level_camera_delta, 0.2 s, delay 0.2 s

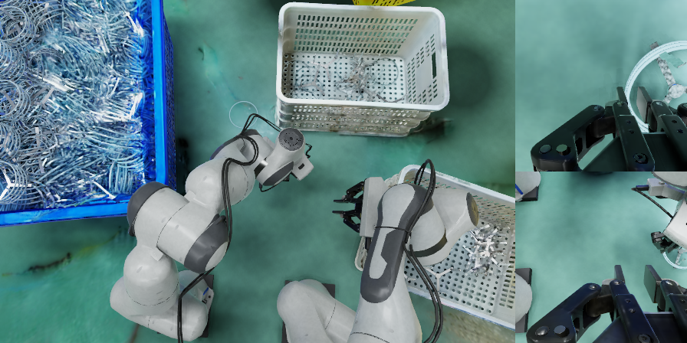R 200 1004 115, -64 76 10, 15 -1 99, 27. L 69 1287 290, 0 100 -1, 6 1 100, 18. Camera 1317, -2 98 21, 100 2 0

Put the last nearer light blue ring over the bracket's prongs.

R500500500500500500499 L499470496501500500501
